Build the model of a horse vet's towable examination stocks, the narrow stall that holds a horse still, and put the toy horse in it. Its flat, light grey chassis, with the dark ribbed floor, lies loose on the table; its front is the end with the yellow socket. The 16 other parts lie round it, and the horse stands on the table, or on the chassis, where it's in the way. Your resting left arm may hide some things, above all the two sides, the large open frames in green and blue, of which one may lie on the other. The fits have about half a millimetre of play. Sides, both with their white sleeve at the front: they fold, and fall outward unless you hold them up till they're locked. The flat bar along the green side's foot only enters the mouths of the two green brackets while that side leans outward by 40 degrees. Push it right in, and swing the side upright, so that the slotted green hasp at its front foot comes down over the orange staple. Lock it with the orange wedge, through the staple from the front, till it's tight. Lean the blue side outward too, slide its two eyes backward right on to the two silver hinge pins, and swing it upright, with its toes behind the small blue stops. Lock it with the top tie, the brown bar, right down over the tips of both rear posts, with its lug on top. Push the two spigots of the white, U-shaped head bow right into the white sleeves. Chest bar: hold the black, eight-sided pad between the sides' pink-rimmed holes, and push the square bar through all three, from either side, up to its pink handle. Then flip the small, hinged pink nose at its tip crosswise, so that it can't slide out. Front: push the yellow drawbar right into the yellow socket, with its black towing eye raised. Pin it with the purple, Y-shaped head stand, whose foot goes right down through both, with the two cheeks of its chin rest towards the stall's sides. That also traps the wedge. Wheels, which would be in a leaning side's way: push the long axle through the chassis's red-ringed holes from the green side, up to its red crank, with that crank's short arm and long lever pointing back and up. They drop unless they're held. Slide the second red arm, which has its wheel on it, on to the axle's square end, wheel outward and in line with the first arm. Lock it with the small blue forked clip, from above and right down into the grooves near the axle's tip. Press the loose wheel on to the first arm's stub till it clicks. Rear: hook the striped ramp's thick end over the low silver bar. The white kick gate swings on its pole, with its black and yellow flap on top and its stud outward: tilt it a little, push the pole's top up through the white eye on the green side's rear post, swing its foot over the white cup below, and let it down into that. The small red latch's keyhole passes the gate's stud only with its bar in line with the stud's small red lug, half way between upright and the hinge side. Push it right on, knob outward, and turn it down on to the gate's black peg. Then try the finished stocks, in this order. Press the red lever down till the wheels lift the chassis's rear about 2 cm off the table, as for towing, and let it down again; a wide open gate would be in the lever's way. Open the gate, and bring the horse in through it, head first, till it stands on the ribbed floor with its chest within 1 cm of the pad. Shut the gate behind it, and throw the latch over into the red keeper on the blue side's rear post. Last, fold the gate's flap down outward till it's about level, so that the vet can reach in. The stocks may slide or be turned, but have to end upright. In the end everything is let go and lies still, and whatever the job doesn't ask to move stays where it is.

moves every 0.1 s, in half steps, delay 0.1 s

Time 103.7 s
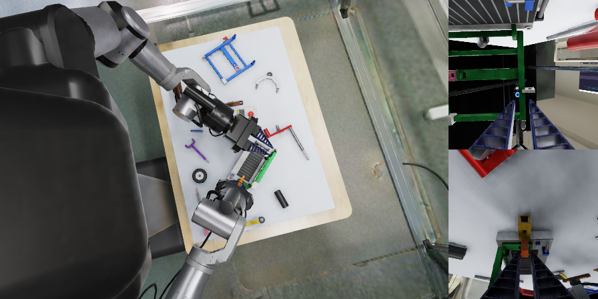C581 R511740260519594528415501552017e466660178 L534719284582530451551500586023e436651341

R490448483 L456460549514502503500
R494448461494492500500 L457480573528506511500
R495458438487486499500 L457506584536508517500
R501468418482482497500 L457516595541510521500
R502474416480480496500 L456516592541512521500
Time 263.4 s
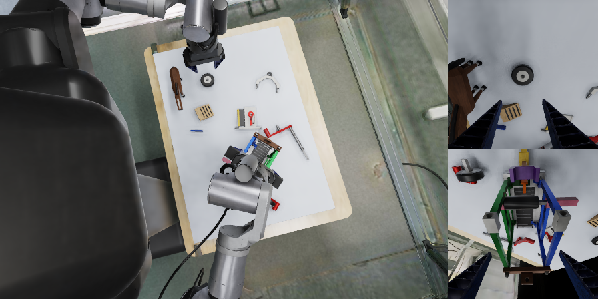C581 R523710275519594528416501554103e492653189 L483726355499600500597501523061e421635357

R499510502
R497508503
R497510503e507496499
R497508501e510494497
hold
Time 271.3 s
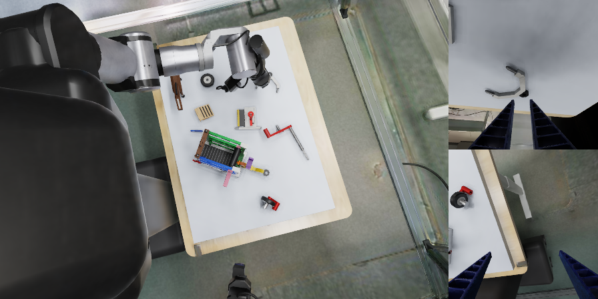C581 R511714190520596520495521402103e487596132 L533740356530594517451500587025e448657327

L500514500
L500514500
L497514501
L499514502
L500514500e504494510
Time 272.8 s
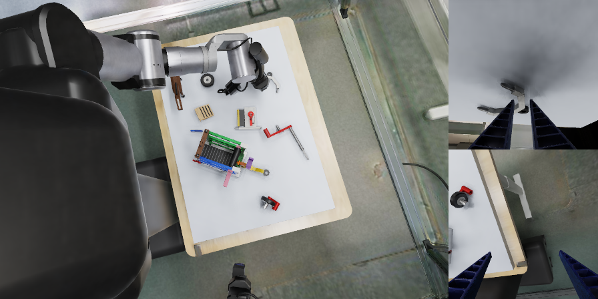C581 R511714190520596520495521402103e487596132 L534749357529594517451499587025e453655327

hold
hold
L500500500498500499475
L500500500498500499475
L498500504500500500488
L498500504502500501492
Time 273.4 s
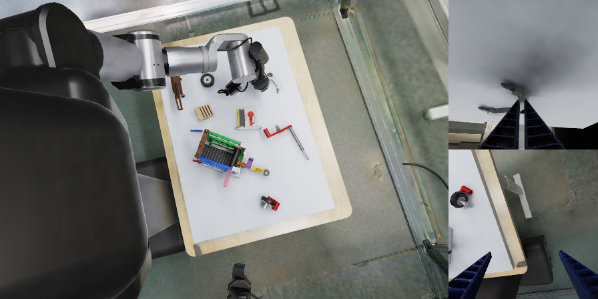C581 R511714190520596520495521402103e487596132 L534749356530594516452501587009e453655327

L498500504502498501492
L498500504500498500492
hold
hold
hold
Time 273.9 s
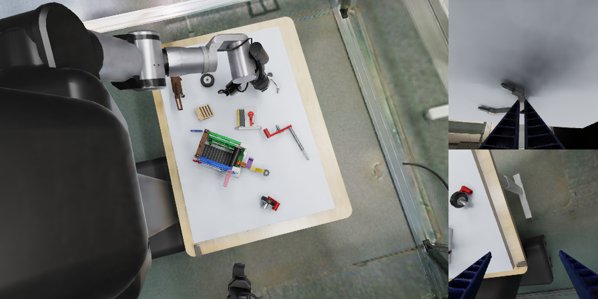C581 R511714190520596520495521402103e487596132 L534749356530594516451500587009e453655327

hold
hold
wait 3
L500478500
L501458498
L514430476501516498492
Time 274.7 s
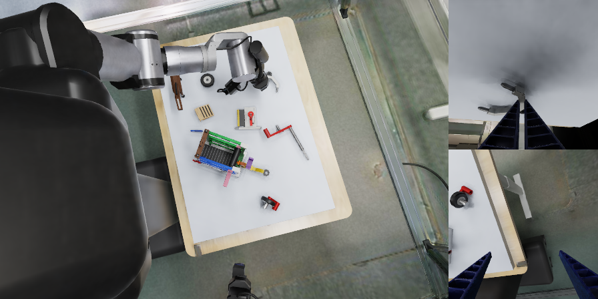C581 R511714190520596520495521402103e487596132 L533746356529594516451500587009e451656328

L521416453501530498492
L530410432501540498492
L531410424501546498492
L531412420501548498492
L531412418501548498492
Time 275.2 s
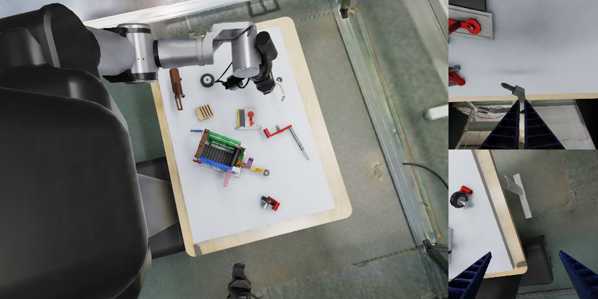C581 R511714190520596520495521402103e487596132 L538726342532594507480500598009e448655332

L527424407500554496492
L520436398500562496492
L505466392500566500492
L500486388501568498492
L486498386500570500492
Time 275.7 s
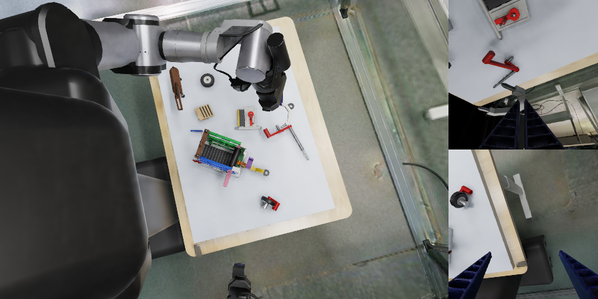C581 R511714190520596520495521402103e487596132 L542712317532594488534500594009e452652335

L479498388500570500492
L467498391501568498492
L456500391500566500492
L453500399500562500492
L458498412500554500492
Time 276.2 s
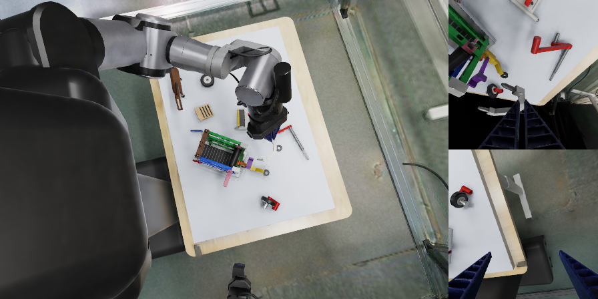C581 R511714190520596520495521402103e487596132 L533712289519594472583500556009e457650334

L466498441500536500492
L476498462500522500492
L487500484500510500492
L497498490
L500498496
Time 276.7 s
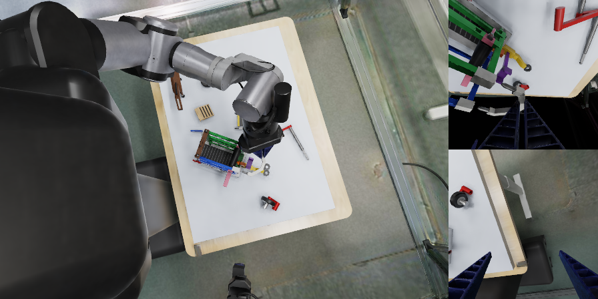C581 R511714190520596520495521402103e487596132 L527712278512594468594500535009e459650332

L500498496
L500498496
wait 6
L501500503
L500500506
L495500507500498500492
L490500509
L493500508
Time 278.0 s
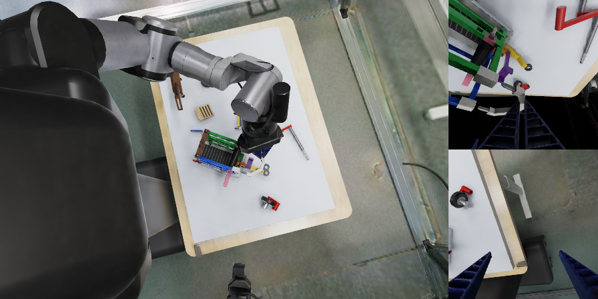C581 R511714190520596520495521402103e487596132 L526711278512594467594500535009e459650332

L495500507
L494500504
L493500506
L495500507
L493500508
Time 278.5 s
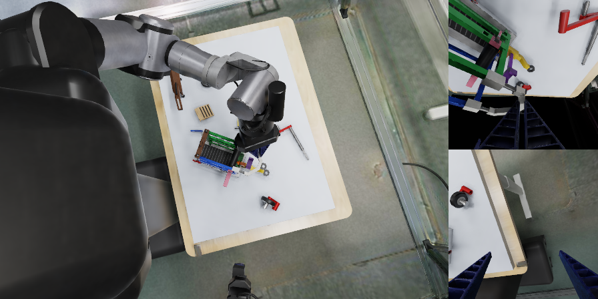C581 R511714190520596520495521402103e487596132 L524711279512594467594500535009e457651333

L490500509
L493500508
L491500507
L488500508
L491500507
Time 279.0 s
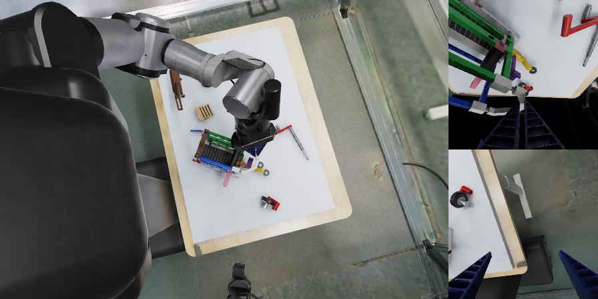C581 R511714190520596520495521402103e487596132 L522711280512594468594500535009e455651334

L493500508
L491500507
L493500506
L496502505
L498502506
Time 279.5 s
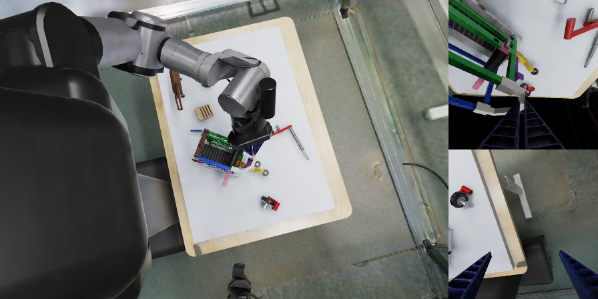C581 R511714190520596520495521402103e487596132 L520711280512594467594500535009e453651335

L498502506
L498502506
L500502506
L500502506
L498502504
L498502504
L498502504
L498502504
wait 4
L499500502500500500540
L499500502500500500540
L503498499501500498540
L504496495499500497526
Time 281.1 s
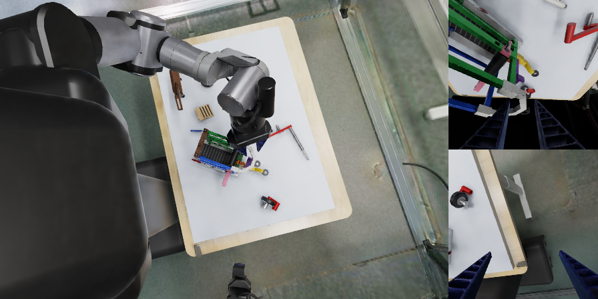C581 R511714190520596520495521402103e487596132 L519712282512594468593500536045e452651336

L504496495498500499512
L504498495
L504496495
L505496493
L505496493
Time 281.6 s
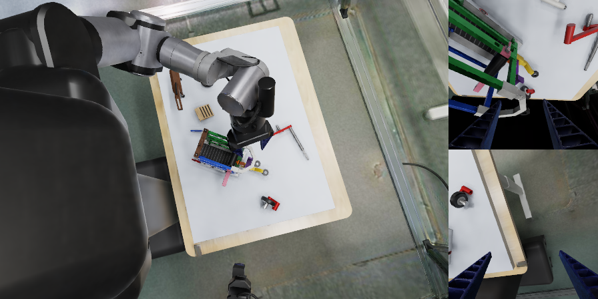C581 R511714190520596520495521402103e487596132 L519712282512594468593500536063e452651336

L505496493
L505496493
L502476501
L499458508
L497450529502512496500
L494452541502522496500
L493492564503534497500
L490532578503548499500
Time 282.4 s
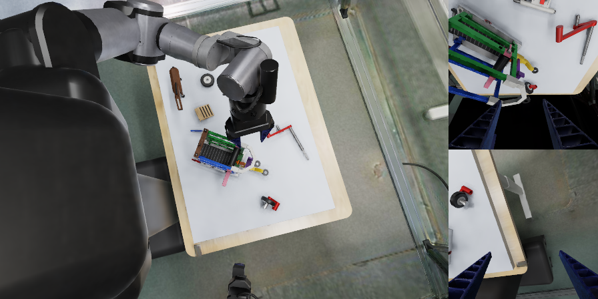C581 R511714190520596520495521402103e487596132 L518704288509594467597499523063e453647342

L481554585504550502500
L476554579504550500500
L462558573504554500500
L454560572504560500500
L441564566504564500500
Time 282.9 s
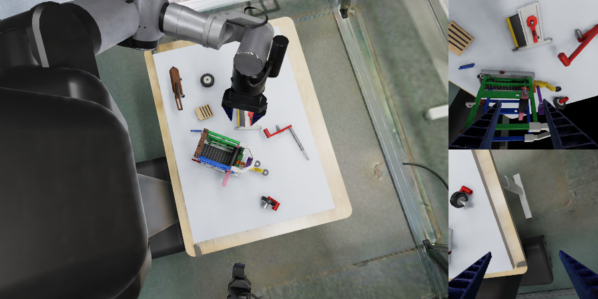C581 R511714190520596520495521402103e487596132 L510717308494595470596497472063e453642348

L432566561504564500500
L417568550506566500500
L407568542506566500500
L409560528504558500500
L417552518504550502500
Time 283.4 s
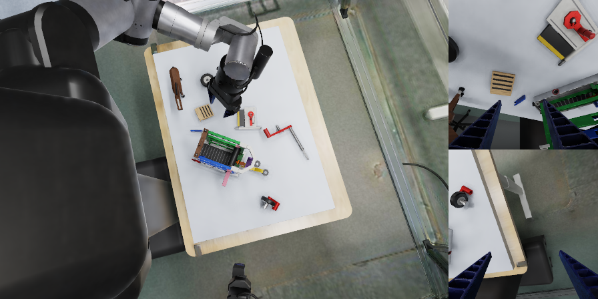C581 R511714190520596520495521402103e487596132 L491733322480596482563498422063e450641350

L441534508502536501500e482498508
L462522504500522500500e488494508
L484510502501512498500
L494504500
hold
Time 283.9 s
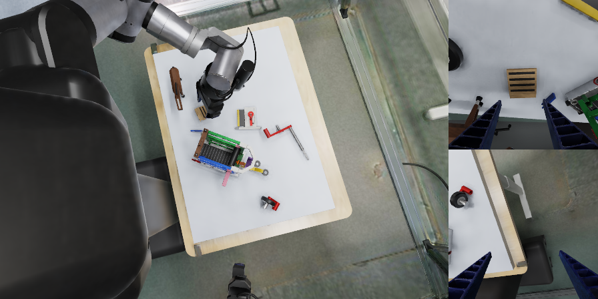C581 R511714190520596520495521402103e487596132 L480740324477597489542500409063e445641351

hold
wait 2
L498506499
L498510499
L496514498499498502500
L497514497
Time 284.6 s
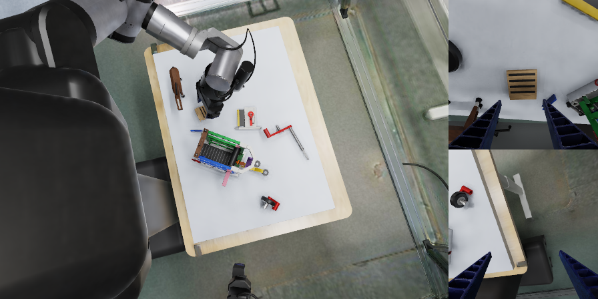C581 R511714190520596520495521402103e487596132 L480741324477597489542500409063e445641351

L499510497
L501510498
L500512500
L501514498
L499514497
